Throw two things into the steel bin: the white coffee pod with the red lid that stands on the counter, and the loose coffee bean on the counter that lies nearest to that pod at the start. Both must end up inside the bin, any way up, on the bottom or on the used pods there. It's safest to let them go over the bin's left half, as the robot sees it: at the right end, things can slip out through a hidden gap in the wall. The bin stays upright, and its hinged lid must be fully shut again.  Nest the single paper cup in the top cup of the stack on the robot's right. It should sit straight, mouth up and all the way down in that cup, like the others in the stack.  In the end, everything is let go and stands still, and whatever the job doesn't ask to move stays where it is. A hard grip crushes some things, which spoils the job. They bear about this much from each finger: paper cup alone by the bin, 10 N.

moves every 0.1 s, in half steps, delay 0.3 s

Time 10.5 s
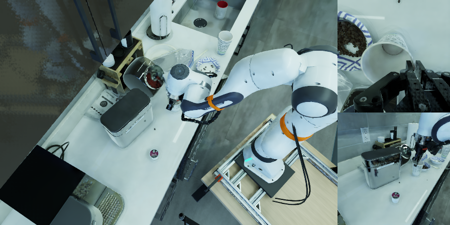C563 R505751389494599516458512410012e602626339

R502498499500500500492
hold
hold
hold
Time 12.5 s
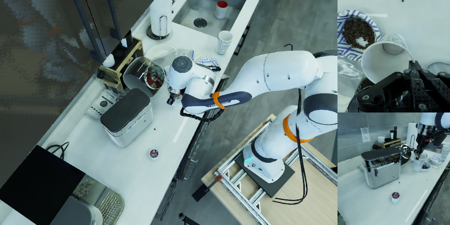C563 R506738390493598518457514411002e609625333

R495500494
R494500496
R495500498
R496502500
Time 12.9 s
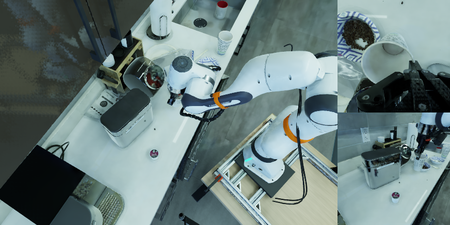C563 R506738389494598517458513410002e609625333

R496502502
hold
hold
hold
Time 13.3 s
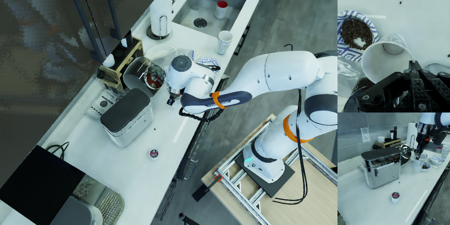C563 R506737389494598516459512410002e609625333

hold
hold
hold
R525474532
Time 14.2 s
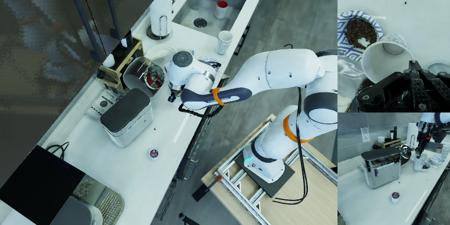C563 R508735394495599515459512410002e610625334

R597434608
R598446610
R597460612
R599468616
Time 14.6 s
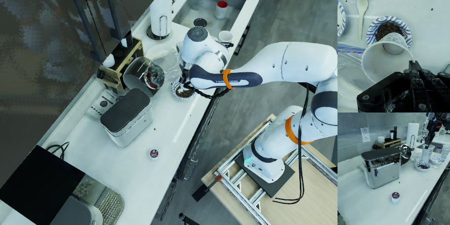C563 R521723411494599516459512410002e617624332

R597474617
R596478619
R594480623
R593482626
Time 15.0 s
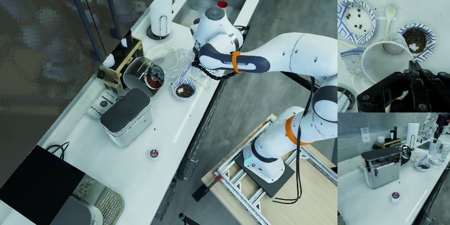C563 R536716428494599516458512410002e619624332

R591484627
R590484629
R588484630
R589482632
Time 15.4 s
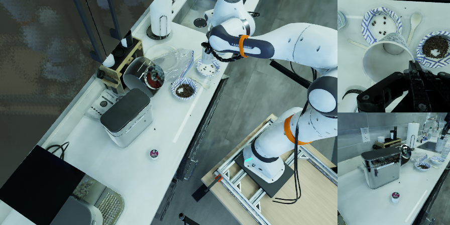C563 R551713446493598516458512410002e619624336

R559488595
R531494561
R506500529
R495500512
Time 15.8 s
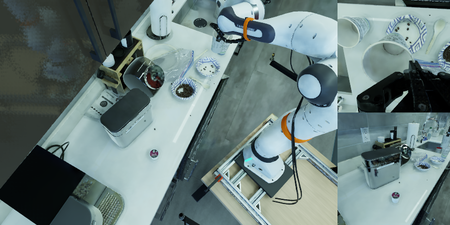C563 R566710463493598516458512410002e616625343

R496500504
R497498504
hold
hold
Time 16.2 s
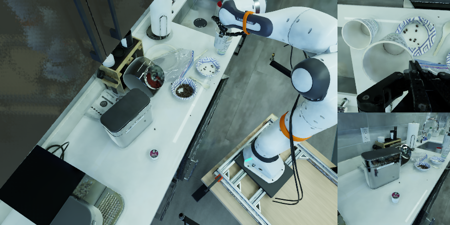C563 R568710469494599516459512410002e614625347

hold
R503502501
hold
hold
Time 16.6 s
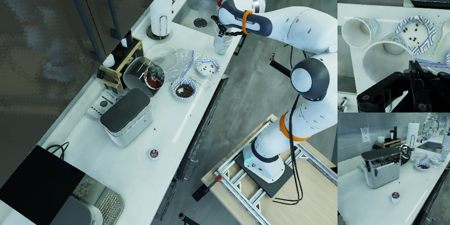C563 R567710469494599516459512410002e614625347

hold
hold
R515500526
R531500552
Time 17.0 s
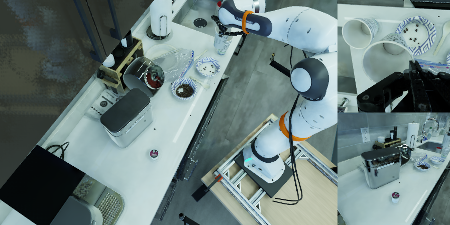C563 R568710469494599516459512410002e614626348

R536500562
R545502576
R547502584
R541502576
R541506580
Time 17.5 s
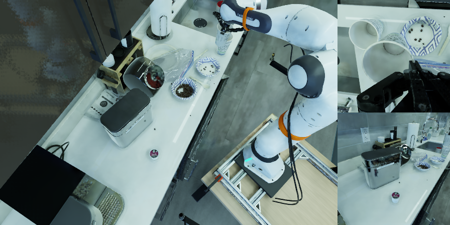C563 R571709474494598516458512410002e613626351

R542512584
R536512571
R526528552
R514544533
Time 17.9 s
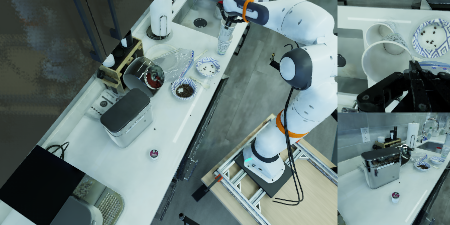C563 R578710485493598516458512410002e610628358

R505566520
R503580514
R504574512
R505576506
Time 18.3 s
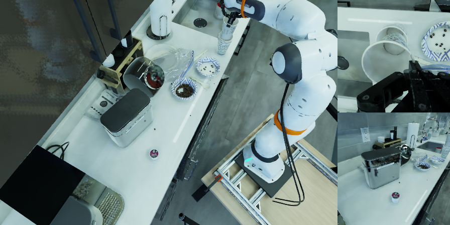C563 R582715491494599515458511410002e608631365

R506570504
R505560502
R504554500
R503546501
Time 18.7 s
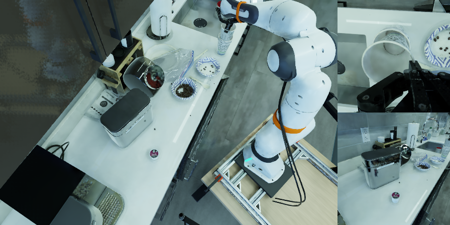C563 R581726493494599514458510410002e605633369

R503534501
R502528499
R502524499
R502518499
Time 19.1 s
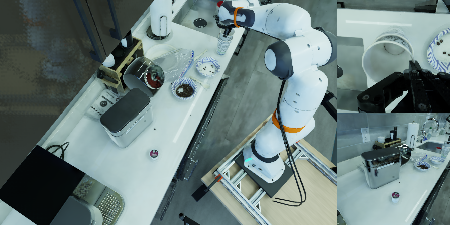C563 R582734493494599514458510410002e604634371

R502518499
R502520499
R499520498
R499520498
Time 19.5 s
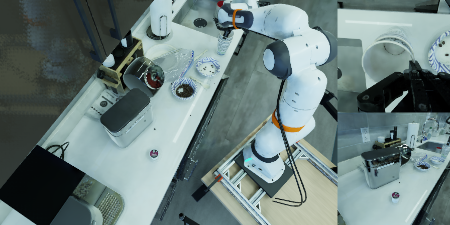C563 R582737493494599514458510410002e604635372

R499516498
R499514498
R499510498503498501515
R501508497503498501515
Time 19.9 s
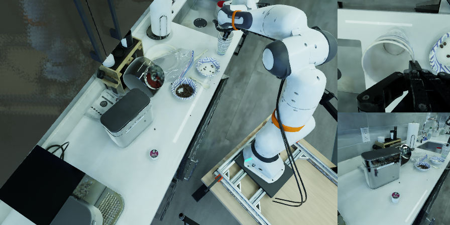C563 R582740493494599514458511410002e604635372

R501506497504498500514
R501504497
hold
hold
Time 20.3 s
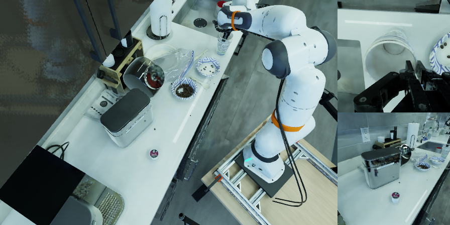C563 R582741493494599514458510410015e603636373

hold
R500498496
R499496494
R499494494
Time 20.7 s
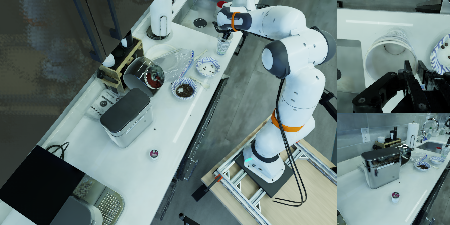C563 R582741493494599515458511410017e603636373

R499494494
R500494496
hold
hold
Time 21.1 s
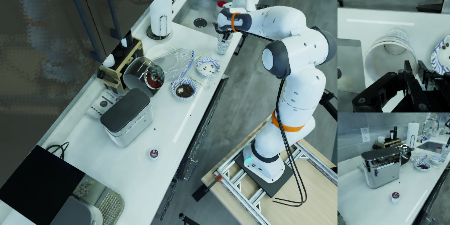C563 R582742493494599516458512410017e603635372

hold
hold
hold
R504502503
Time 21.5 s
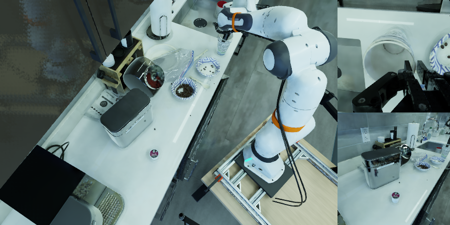C563 R582741493494598516459512410017e604635372

R504502503
R504502503
R504502503
R504502503
R504502503
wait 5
R500464496
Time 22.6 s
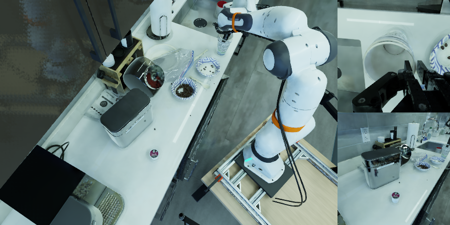C563 R582741493494599516459512410017e604635371

R502426490
R491394469500498500500
R479374446498496501500
R446394402501486502500
R416424370503476501500
R395458342503468501500
R385480325502464499500
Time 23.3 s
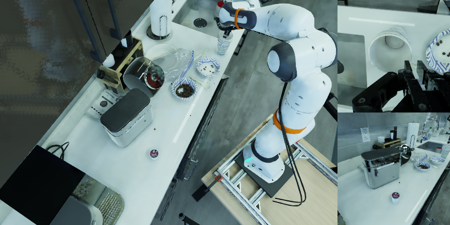C563 R581729491495598517462514409017e606632366

R384488323504464500495
R389488330509464500495
R393486332509464500495
R395484336512464501500
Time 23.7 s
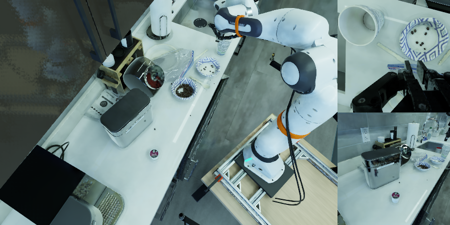C563 R565722472493598517478515404016e610627353

R396484340512464501500
R395484342512464501500
R396484344511464499500
R395484347511464499500
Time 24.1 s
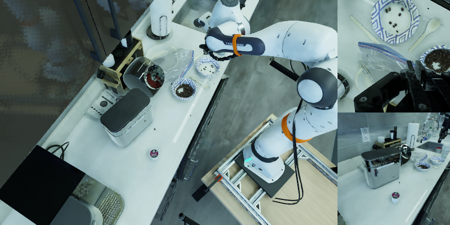C563 R546722448490598518499518402011e615625341

R395484349511464499495
R396486351510466502495
R395486354510466502495
R394488357509466500500
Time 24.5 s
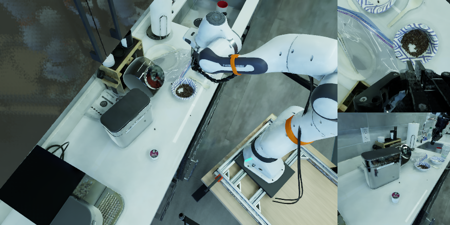C563 R528720425488597519519521404011e619624333

R392486357509466500500
R390486358511464499500
R385484361511464499500
R379486364509464500500
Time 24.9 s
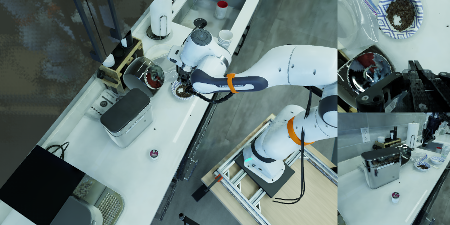C563 R511719402484597520538524411005e620624329

R374488366508466498490
R370492366506466499495
R367492366506466499500
R366492364505464497500
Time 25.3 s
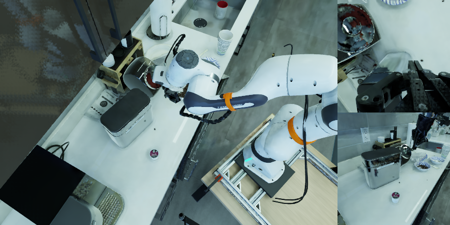C563 R496717380480596521556528422004e617624328

R401494407504476498500
R438496448501488497500
R470498486
R488496504
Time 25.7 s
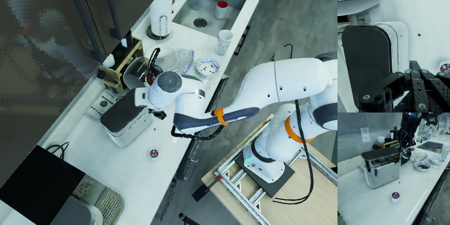C563 R478716359476595521570532436000e609625331

R496494504
R497492504
R497492504
R496496502
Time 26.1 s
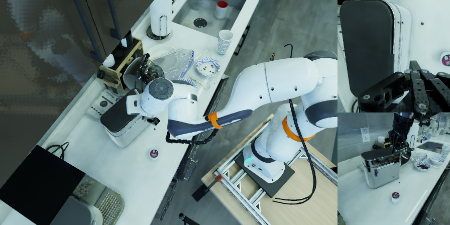C563 R473717354476595520573531439000e604625332

hold
hold
hold
hold
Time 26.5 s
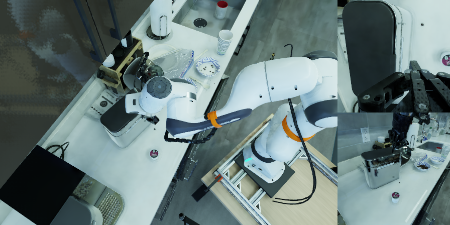C563 R472716355477595520572531438000e604625332

hold
hold
hold
R484526495500502500500
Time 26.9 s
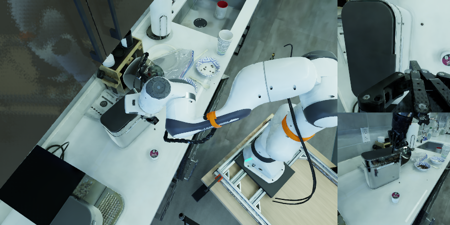C563 R472716354477595520572530438000e603626333

R466554490500504500500
R460572496
R456582502
R459564512
R463542516
R465518515
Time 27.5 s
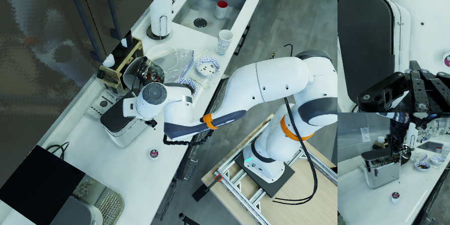C563 R470722354479595522571530437000e599626334

R469502514
R475492508
R484488504
R490484503
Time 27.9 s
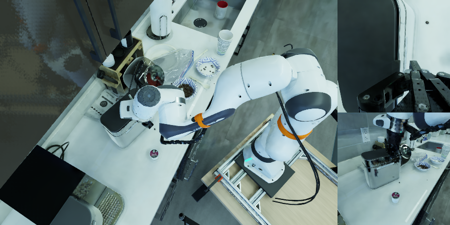C563 R466729356479596521571529436000e593628338

R492476502
R490466503
R492460502
R493454504500498504500
